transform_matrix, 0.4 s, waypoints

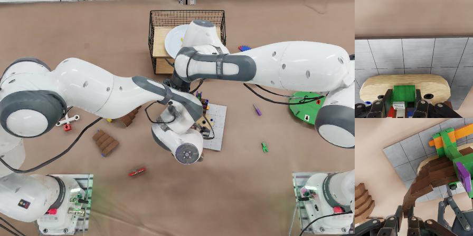R 342 68 138, -40 28 -87, -56 -83 0, 11. L 273 -14 48, 50 -10 -86, 21 98 1, 35. Camera -41 28 1065, 32 2 -95, -1 -100 -3
right matrix: 0.723 -0.560 -0.405 0.342 -0.487 -0.829 0.276 0.068 -0.490 -0.002 -0.872 0.138; gripper: 0.011
left matrix: -0.839 0.210 0.502 0.273 0.184 0.978 -0.102 -0.014 -0.512 0.006 -0.859 0.048; gripper: 0.035

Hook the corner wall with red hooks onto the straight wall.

right matrix: 0.726 -0.560 -0.398 0.342 -0.491 -0.828 0.270 0.066 -0.481 0.000 -0.877 0.123; gripper: 0.000
left matrix: -0.844 0.203 0.496 0.273 0.179 0.979 -0.095 -0.012 -0.505 0.008 -0.863 0.045; gripper: 0.000
